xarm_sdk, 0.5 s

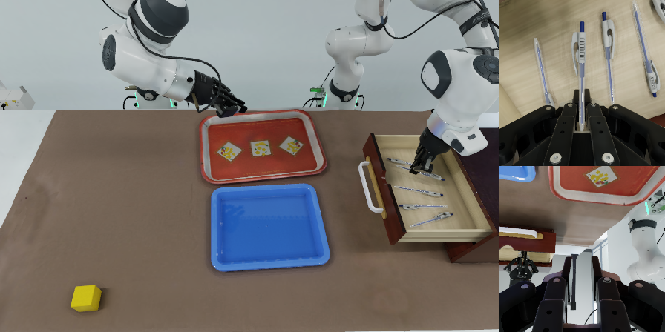R 431 -35 296, -20 76 -61, -97 -26 -1, 20. L 547 459 163, 0 1 -100, 92 -39 0, 9. Camera 1049 -38 875, -59 3 -81, 2 100 2
right.set_servo_cartesian([430.6, -35.3, 296.4, -179.4, 52.1, -74.5])
right.set_gripper_position(196)
left.set_servo_cartesian([546.8, 458.7, 163.2, -179.7, -0.4, 66.9])
left.set_gripper_position(84)

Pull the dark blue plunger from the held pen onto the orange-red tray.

right.set_servo_cartesian([434.6, 24.5, 302.3, -179.7, 52.1, -75.0])
right.set_gripper_position(194)
left.set_servo_cartesian([540.0, 457.7, 254.0, -179.9, 0.0, 49.4])
left.set_gripper_position(2)
